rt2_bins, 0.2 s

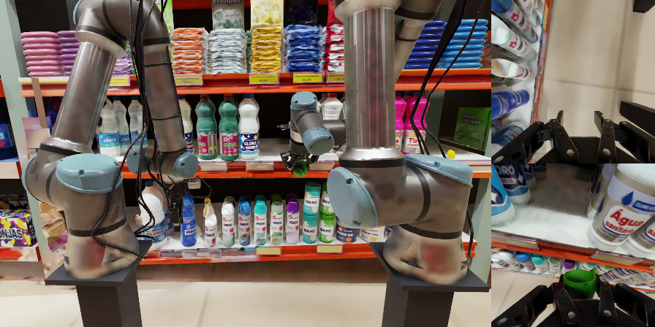R 468 -153 577, 55 -7 -83, 12 -98 16, 54. L 369 288 397, -1 -2 -100, -99 -13 1, 61. Camera -553 -1 866, 97 5 -25, 4 -100 -2

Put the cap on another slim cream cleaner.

0 113 111 100 123 161 118 215 128 128 128 128 128 128 77
